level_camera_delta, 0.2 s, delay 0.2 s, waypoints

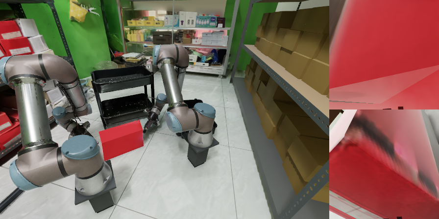R -160 760 889, -42 42 -80, -40 70 58, 8. L -467 725 724, 84 38 -38, 28 -91 -30, 7. Camera 835, 0 53 85, 100 0 0

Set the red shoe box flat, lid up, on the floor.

R493510488500499500492 L513512496499499499493
